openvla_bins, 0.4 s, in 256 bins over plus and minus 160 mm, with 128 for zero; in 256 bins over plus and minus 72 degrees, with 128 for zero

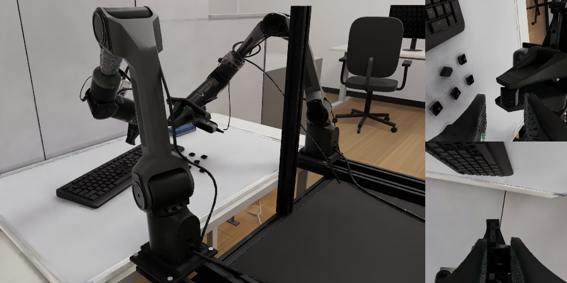R -117 -54 1048, -61 64 -47, 78 37 -50, 16. L -158 -60 1005, 44 14 89, 39 -92 -5, 26. Camera 480, 0 -93 -36

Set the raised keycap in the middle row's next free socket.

126 128 128 127 128 128 23 130 128 129 128 129 127 69
